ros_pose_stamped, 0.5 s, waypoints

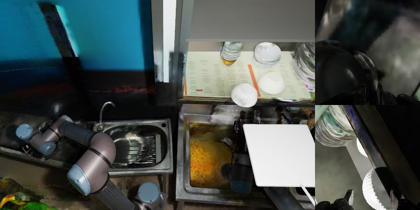R 341 -27 544, 86 16 49, 31 60 -74, 67. L 57 1007 62, 23 17 -96, -78 -55 -28, 22. Camera -303 106 1340, 55 24 -80, 37 -93 -2
right_pose: {position: {x: 0.3406, y: -0.0272, z: 0.5436}, orientation: {x: -0.283, y: 0.420, z: -0.343, w: 0.791}}
right_gripper: {position: 0.0673}
left_pose: {position: {x: 0.0569, y: 1.0069, z: 0.0619}, orientation: {x: -0.879, y: 0.456, z: -0.064, w: 0.128}}
left_gripper: {position: 0.0223}

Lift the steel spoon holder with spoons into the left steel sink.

right_pose: {position: {x: 0.3400, y: -0.0298, z: 0.5595}, orientation: {x: -0.254, y: 0.659, z: -0.095, w: 0.701}}
right_gripper: {position: 0.0678}
left_pose: {position: {x: 0.0571, y: 1.0074, z: 0.0612}, orientation: {x: -0.878, y: 0.456, z: -0.064, w: 0.129}}
left_gripper: {position: 0.0001}
